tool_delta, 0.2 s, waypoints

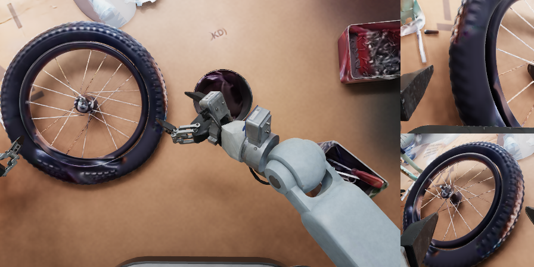R -63 643 120, -77 46 45, 62 38 68, 96. L -478 739 45, 5 65 76, 87 -39 28, 96. Camera 847, 0 100 9, 100 0 0

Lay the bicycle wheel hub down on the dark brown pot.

R502486550502497511501 L500500500500500500499
